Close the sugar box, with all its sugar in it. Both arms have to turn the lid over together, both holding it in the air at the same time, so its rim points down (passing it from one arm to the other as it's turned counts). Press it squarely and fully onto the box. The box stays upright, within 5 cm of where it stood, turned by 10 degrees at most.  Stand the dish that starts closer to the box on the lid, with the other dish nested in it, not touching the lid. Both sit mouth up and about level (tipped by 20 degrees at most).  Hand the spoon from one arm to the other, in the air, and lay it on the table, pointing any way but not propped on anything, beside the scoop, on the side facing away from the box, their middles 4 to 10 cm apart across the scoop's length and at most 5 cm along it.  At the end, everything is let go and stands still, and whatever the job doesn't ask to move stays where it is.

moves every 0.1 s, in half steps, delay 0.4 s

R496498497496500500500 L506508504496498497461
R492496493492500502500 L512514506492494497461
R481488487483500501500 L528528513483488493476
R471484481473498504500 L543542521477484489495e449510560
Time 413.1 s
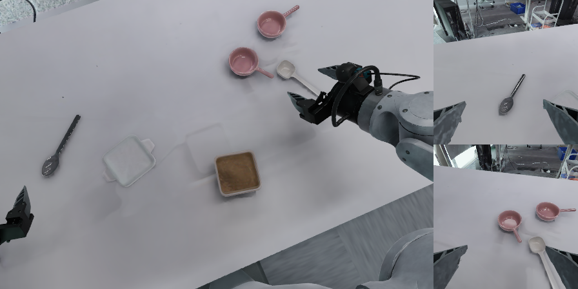C574 R543659329449560562579503561082e626592236 L403657274487558580599502514083e417595149

R464476480471498505500 L551546529476486487500e429492587
R464476480470498503500 L552544530476486487500
R476482492486496502500 L528524518485494496500
R478482491484498503500 L522528514481494498500
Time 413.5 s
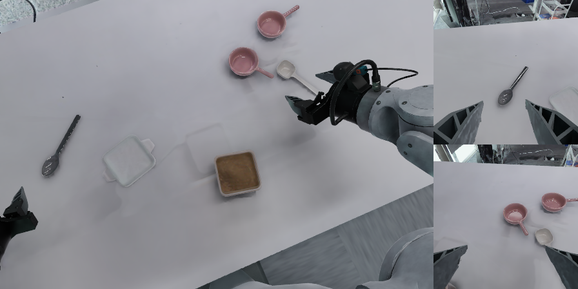C574 R540658325448568553579514560082e626592238 L407664275483568571597498525045e411594156

R472484478470500503500 L535546519474482488500
R479484492485498501500 L521534512478492500500e477414655
R479484492485498501500 L532536516479496499500
R473484480470500503500 L538550515472482489500
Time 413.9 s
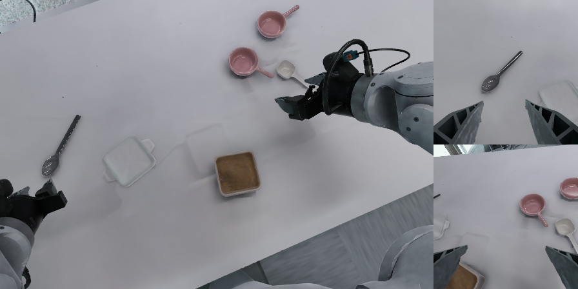C574 R535655320446575538578527556082e626592243 L415671280484578561593491536045e398585178

R480486492485498501500 L529530519484494494500
R480488492485496501500 L528532518484492494500
R473486480472498502500 L536544516477482489500
R480488492483498501500 L527528520486492493500
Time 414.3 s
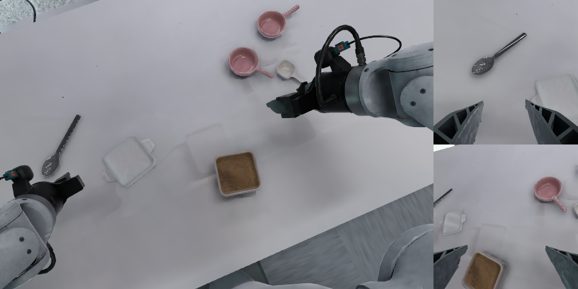C574 R529652316444580523577539550082e625591250 L421680282483589542588494548045e395572206

R487492495489498501500 L523526516487494495500e525494566
R487492491485500501500 L523530511484488494500e530492572
R488492493489500501500 L521526516487492495500
R489494496494498501500 L517522512489494496500
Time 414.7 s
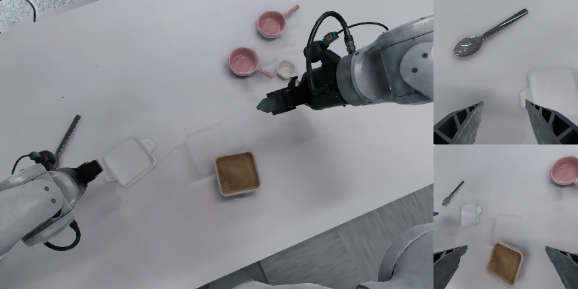C574 R525650313443581512576547545082e623588257 L427686286485594531584495555045e398572223

R496498500 L516518510491494495500
L514516507492494497500e517500532
L510512506495496498500e517498527
L505510506495498498500
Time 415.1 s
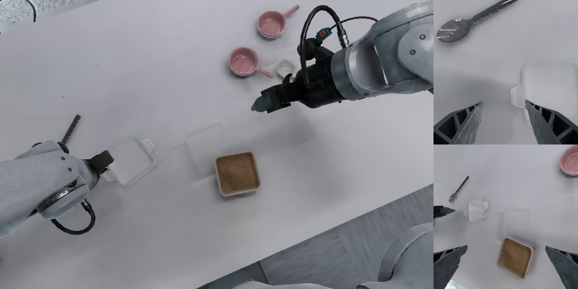C574 R523648311442581504575552541082e622587261 L432691288488597519579498561045e402572233

L504508505495496498500
L507508505
L507508505496498497500
L506508504495496498500
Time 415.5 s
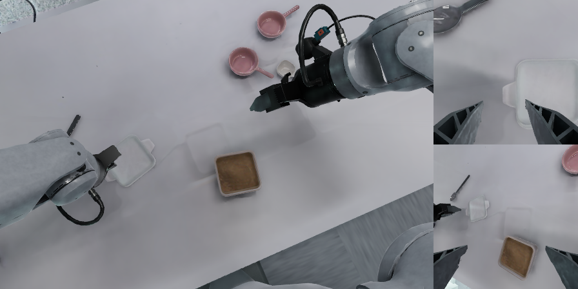C574 R523648311442581504575552541082e622586262 L434694288490598514577499564045e405573238

L504506503
L503504501
hold
hold
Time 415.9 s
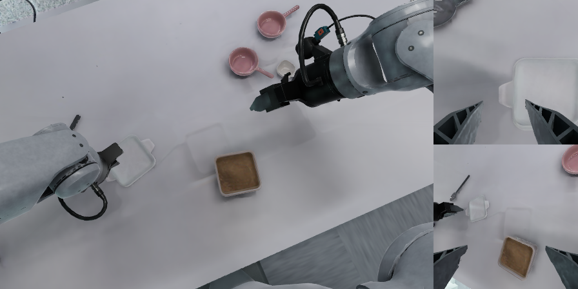C574 R523648311442582504575551541082e622586262 L435696289491599511575500566045e406575240

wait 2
L498520505500502500500
L497540508500504500500
L497538504
L498528496
L499518498
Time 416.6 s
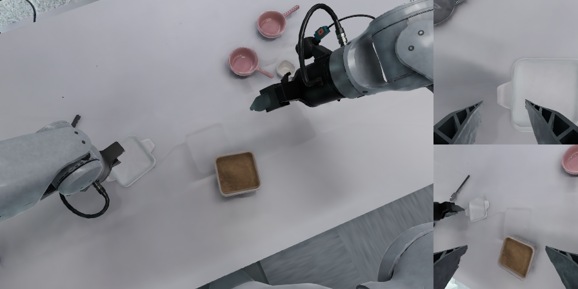C574 R523648311442582504575551541082e622586262 L436697290491599511575500566045e407576242

L499512498
L498506501500500500460e506494508
L498502501500500500460e506492508
L496500500500502500471
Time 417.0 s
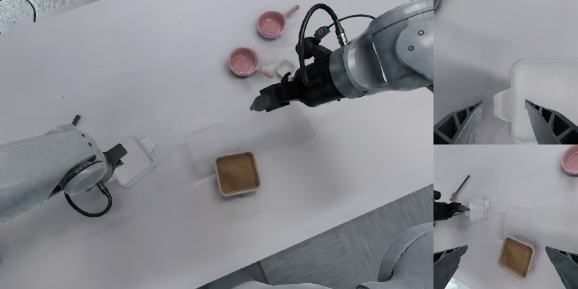C574 R523648311442582504575551541082e622586262 L435703290491599510576500565045e408579244

L497500499500500500482
L497500499500500500482
L499500498500500500482
hold
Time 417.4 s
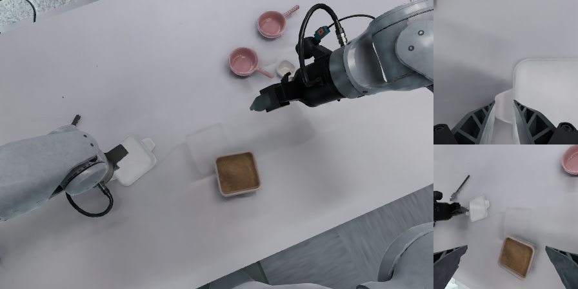C574 R523648311442582504575551541082e622586262 L436704291491599511576500565019e409579245

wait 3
L500486500
L500470500
L501456502
L502450504
L503468505
L503488505
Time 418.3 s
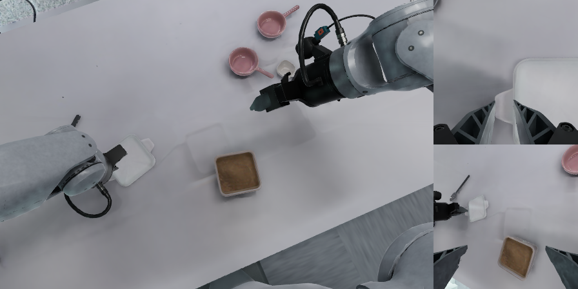C574 R523648311442582504575551541082e622586262 L435702290491599510576500565019e408577244

hold
hold
hold
hold
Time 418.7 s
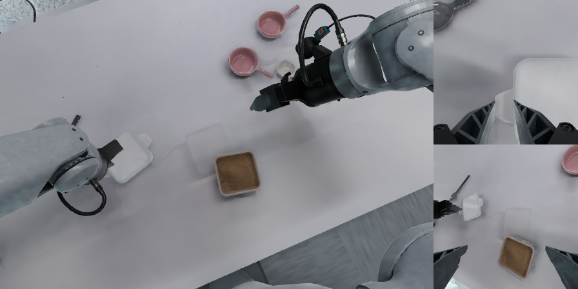C574 R523648312442582504575551541082e622586262 L435695290491599511576500565019e407573242

L503494501504504498490
L506490504507506497490
L512480507514514493490
L519470511522520490490
L522462509523522487490
L522462509524522486490
R496496495495500503474 L522460509526522485490
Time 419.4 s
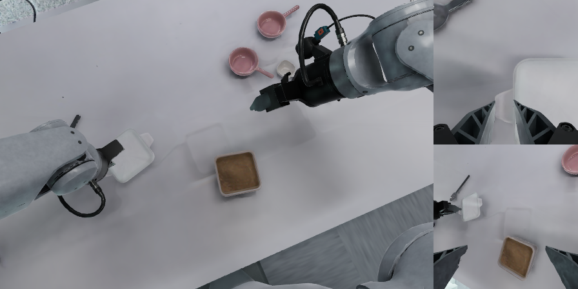C574 R523648312442582504575551541082e622586262 L437693292495598517580494560019e406572238

R492494493490500507474 L521462508524522486490
R482490486483500515486 L522462509524522486490e489482463
R474488479475500521500 L523462511524522486490e491484467
R474488477470500521500 L520462510525522488490
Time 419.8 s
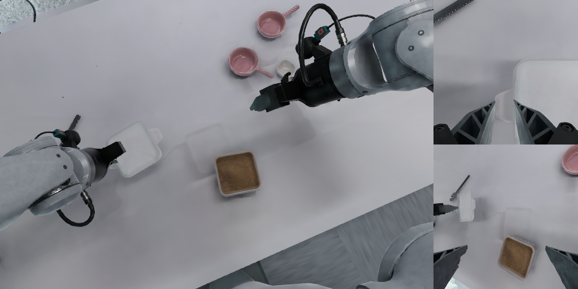C574 R522648311442581503575553540070e622586262 L443685294509593535587476542019e401568230

R474488477468500522500 L520462510524522486490
R471488476469500524500 L522462509524522486490
R473490475469500524500 L520462510524522486490
R472490474469500524500 L520462510524522486490
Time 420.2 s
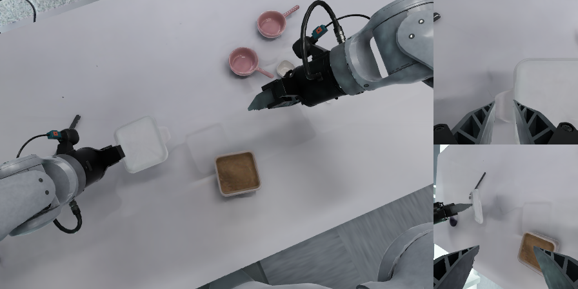C574 R517644307431571490566569530056e621585264 L448677297526584549590461520019e398567222

R473490475468500522500 L518462514525522488490
R474490473468498522500 L518462514525522488490
R474492473468498522500 L517466512524522486490
R472492474466498523500 L519464513524522486490
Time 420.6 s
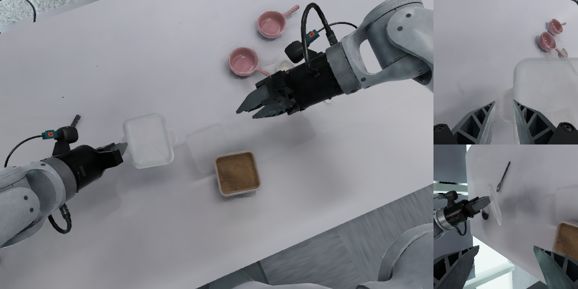C574 R511640303419553476551585513056e619584269 L454668299544570556586449496019e396568216

R472492474468498522500 L519466513525522488490
R473492471468498522500 L519464513525522488490
R473492471468498522500 L520466510525522488490
R473494471468498522500 L521466512525524488490
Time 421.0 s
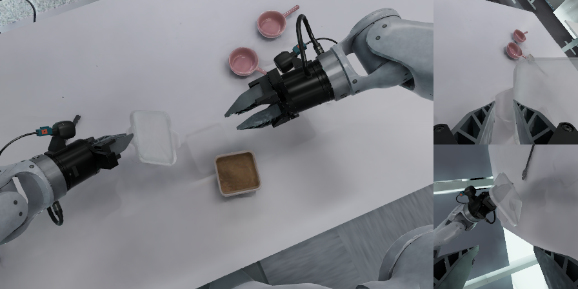C574 R504636298411530466534594493056e616583275 L459659302561553559578444471019e396569214

R474494473470498521500 L520468510523522487490
R484502481481498511500 L512482507513512494490e509496533
R486502485485498510500 L512488506511512495490e512492534
R482494486482500513500 L513482505514516493490
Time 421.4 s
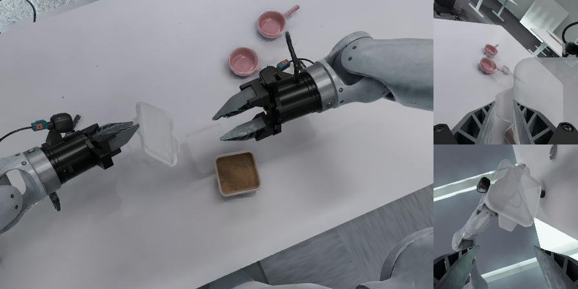C574 R498632293408505461517594472056e611583282 L464651304575535556565445448019e396572217

R483496484484500512500 L510484506513512494490
R487498486486498509500 L509488505509510496490
R490500489488498508500e477500522 L509490505510508497490e511494528
R491498491490500507500e478498519 L508492503508506498490e514490529
